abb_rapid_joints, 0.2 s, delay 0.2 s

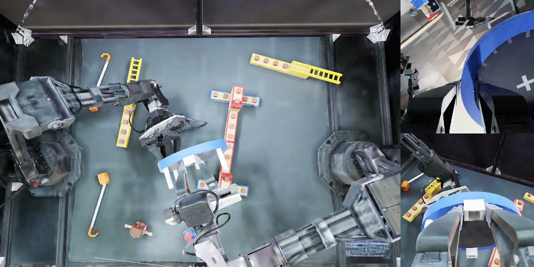R joints 24 20 -17 -68 95 91, 1 18 296, 89 28 -37, 34 -94 10, 23. L joints 33 32 22 -83 103 -2, -3 75 161, -94 -32 12, 33 -76 56, 15. Camera 0 -7 853, 11 1 -99, 0 -100 -1
T_ROB_R: MoveAbsJ [24.1,20.1,-16.9,-68.4,94.6,91.0], vmax, fine, tool0;
T_ROB_R: g_MoveTo 23.4;
T_ROB_L: MoveAbsJ [33.0,32.0,22.4,-83.5,102.6,-1.6], vmax, fine, tool0;
T_ROB_L: g_MoveTo 15.1;

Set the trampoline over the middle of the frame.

T_ROB_R: g_MoveTo 43.0;
T_ROB_L: MoveAbsJ [33.0,32.0,22.5,-83.6,102.6,-1.6], vmax, fine, tool0;
T_ROB_L: g_MoveTo 0.0;
